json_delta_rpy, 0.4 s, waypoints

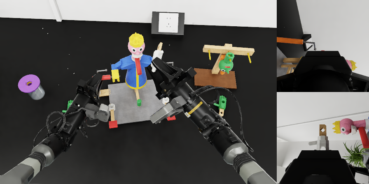R 490 -62 327, 69 63 35, 13 36 -92, 26. L 545 105 180, 90 -44 1, -1 1 100, 13. Camera 135 -4 824, 49 -2 -87, -3 -100 1

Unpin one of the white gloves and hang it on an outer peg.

{"right": {"position": {"x": 50.9, "y": -129.7, "z": 48.6}, "rotation": {"roll": 16.2, "pitch": 16.6, "yaw": -15.8}, "grip": 0.00}, "left": {"position": {"x": 0.3, "y": -1.4, "z": -1.4}, "rotation": {"roll": 0.2, "pitch": 0.4, "yaw": -0.1}, "grip": 0.00}}
